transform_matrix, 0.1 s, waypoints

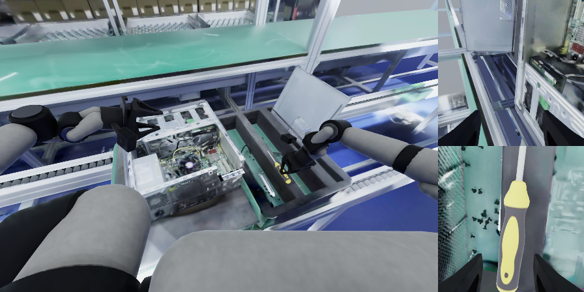R 472 -199 132, 12 28 -95, 38 -90 -22, 40. L 467 238 377, 44 -81 -39, -18 34 -92, 48. Base. Camera 63 62 693, 69 0 -72, 0 -100 0
right matrix: 0.918 0.376 0.122 0.472 0.332 -0.901 0.278 -0.199 0.215 -0.215 -0.953 0.132; gripper: 0.040
left matrix: -0.881 -0.184 0.436 0.467 -0.473 0.340 -0.813 0.238 0.001 -0.922 -0.386 0.377; gripper: 0.048
base: 0.000 0.000 0.000

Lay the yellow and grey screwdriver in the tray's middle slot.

right matrix: 0.918 0.378 0.124 0.473 0.332 -0.899 0.285 -0.199 0.219 -0.220 -0.951 0.123
left matrix: -0.882 -0.180 0.434 0.468 -0.470 0.335 -0.816 0.237 0.002 -0.925 -0.380 0.378; gripper: 0.050
